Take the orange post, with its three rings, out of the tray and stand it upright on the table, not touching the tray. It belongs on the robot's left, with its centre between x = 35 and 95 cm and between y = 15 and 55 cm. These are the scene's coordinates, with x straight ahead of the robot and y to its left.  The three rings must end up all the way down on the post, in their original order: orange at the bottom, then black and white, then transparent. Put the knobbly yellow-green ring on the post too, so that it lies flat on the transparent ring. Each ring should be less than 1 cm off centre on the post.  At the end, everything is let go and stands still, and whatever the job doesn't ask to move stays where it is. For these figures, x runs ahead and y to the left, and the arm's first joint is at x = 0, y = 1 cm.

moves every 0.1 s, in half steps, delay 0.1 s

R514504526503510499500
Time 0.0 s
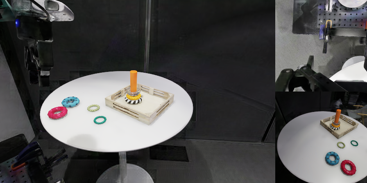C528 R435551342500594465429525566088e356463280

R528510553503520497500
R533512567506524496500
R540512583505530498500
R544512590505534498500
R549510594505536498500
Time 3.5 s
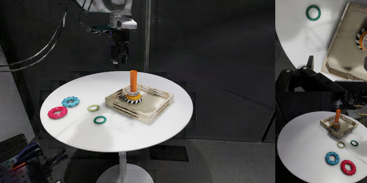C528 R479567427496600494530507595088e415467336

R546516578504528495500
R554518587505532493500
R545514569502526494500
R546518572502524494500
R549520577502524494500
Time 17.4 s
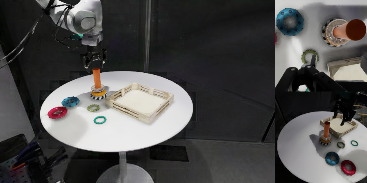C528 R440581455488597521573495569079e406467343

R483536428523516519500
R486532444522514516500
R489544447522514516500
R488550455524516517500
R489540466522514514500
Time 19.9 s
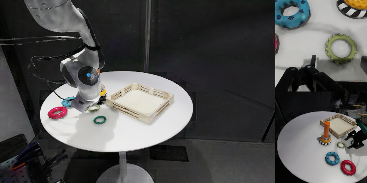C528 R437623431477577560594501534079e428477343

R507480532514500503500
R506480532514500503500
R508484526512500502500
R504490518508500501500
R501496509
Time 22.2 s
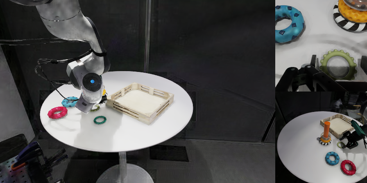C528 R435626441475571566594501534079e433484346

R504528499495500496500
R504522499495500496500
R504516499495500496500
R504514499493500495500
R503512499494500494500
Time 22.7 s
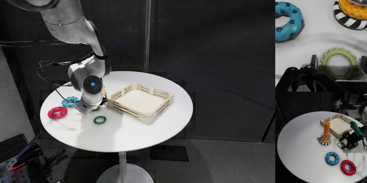C528 R436629441475571566594501534079e434486347

R503512497493500495500
R501510498
R501508498
R503504499
hold
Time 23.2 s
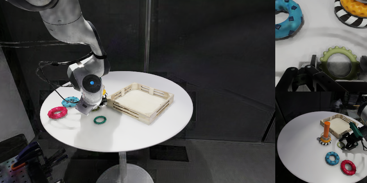C528 R436630441476573564594500535079e433487349

hold
hold
hold
hold
hold
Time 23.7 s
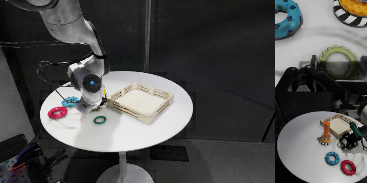C528 R436630441477573564594500534079e433487349

R498500499500500500460
R498500499500500500460
R500500500
R500500500500500500507
R500500500500500500507
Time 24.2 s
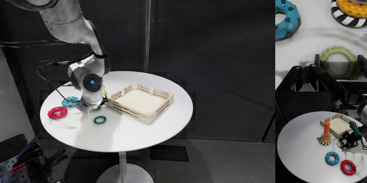C528 R437629442477573564594500533068e433486349

R500500500500500500507
hold
hold
hold
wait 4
R497498501500500500460
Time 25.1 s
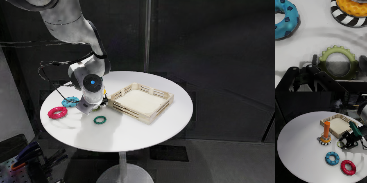C528 R437630442477573564594500533075e433487349

R497496501500500500460
R498498499500500500460
R495494496500500500460
R496494494500500500460
R498494495500500500460
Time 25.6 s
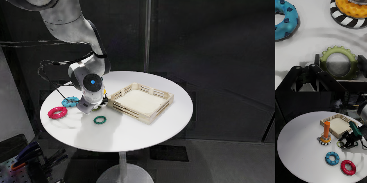C528 R437629442477573564594500533068e432486349

R498494495
R498494495
R498494495
R498494495
R498494495
R498494495
R498494495
R498494495
R498494495
R499494497
R498496499
hold
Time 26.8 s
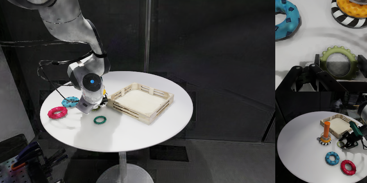C528 R437629441477573564594500534068e432486349

hold
hold
hold
R501462504500498500490
R500426506500496500490
R500386513500484500490
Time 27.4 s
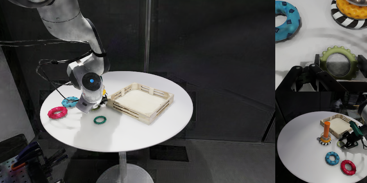C528 R437627442477573564594500533068e431484348

R498358516500474500490
R496346518500468500490
R493344514499466502490
R491350512497464501490
R494358511497462501490
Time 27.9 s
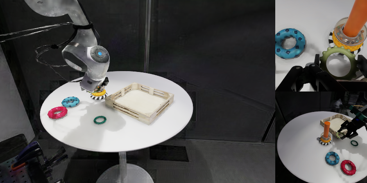C528 R437602449468573561588499548068e421472341

R497370526497462501490
R500376547497464503490
R502412571497466503490
R504448589497470501490
R503480591497474501490
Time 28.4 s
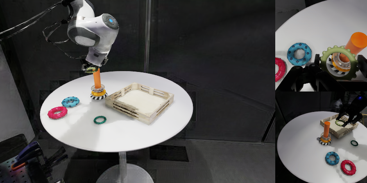C528 R434577455455573552575499566068e414466336

R505508591497480503490
R510524584499486504490
R515530576499490504490
R517530564499492504490
R517524547497494503490
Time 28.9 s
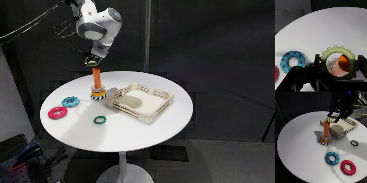C528 R433574468451573548568499573068e418471342

R517528536497496503490
R516530527
R515534523
R514536520
R514536520
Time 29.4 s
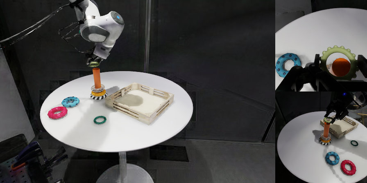C528 R433577472450572547568500573068e421475346

R516536521
R516532521
R517528519
R517524517
R516522514
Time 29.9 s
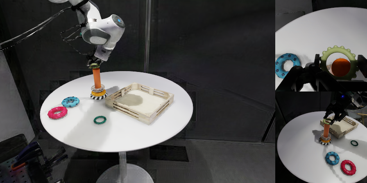C528 R433579473449572547568501574068e422477347

R517520512
R513518511
R509512510
R504506506
hold
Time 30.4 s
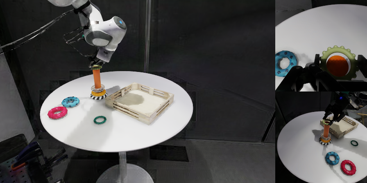C528 R435582475449573546567500574068e423479349

R499496497
R498494495
R498496495
R498496495
R498498495
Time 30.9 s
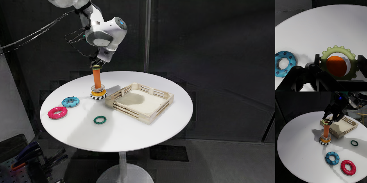C528 R435582476449573546567500574068e423480350

R498498495
R499498496
R499498496
R499498496
R499498496
R499498496
R499498496
R498498495
R498500495
R498500495
R499502496
hold
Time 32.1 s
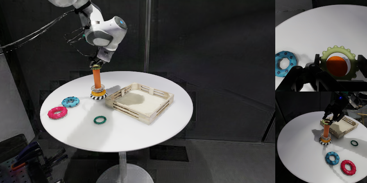C528 R435582475449573545567501574068e423480350

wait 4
R503508503
R504516506
R504524506
R502530507
R501548509
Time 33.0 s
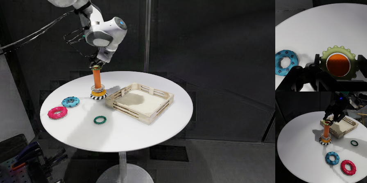C528 R435583474449573545567501574068e423480350

R502566511
R503588514
R505600517
R504598518505498498490
R503574522507498498490
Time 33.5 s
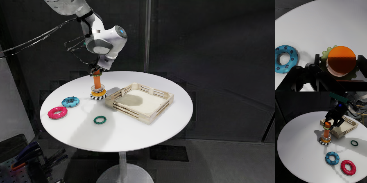C528 R435593473449574544567503574068e426483352

R503560522507498498490
R504548525507498498490
R505542527507500498490
R505540527509500499490
R505540527510500497490
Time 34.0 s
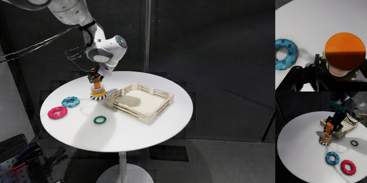C528 R434602471448574543567504574068e428487354

R505538527509500499490
R503536527509500499490
R503534527507500498490
R503532527507500498490
R502526529507500498490
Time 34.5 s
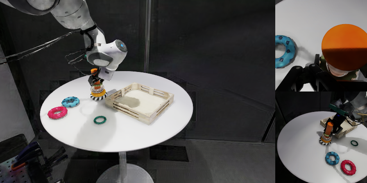C528 R434607471448574543567504574068e429489355

R505522527509500499490
R505518527509500499490
R505516527509500499490
R505516527507500498490
R505516527507500498490
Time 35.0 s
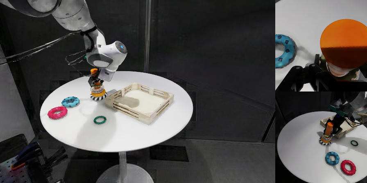C528 R434608471448574543567503575068e429491356

R504514523507500498490
R502512518
R501506509
R501500504
R500496500
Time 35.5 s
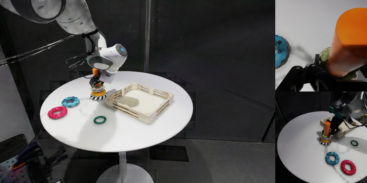C528 R435611475449573545567500575068e430493357

R499496497
R499496497
R499496497
R499496497
R499496497
R499496497
R499496497
R499496497
R499496497
R499496497
R499496497
R499498497
R497498497
R497500497
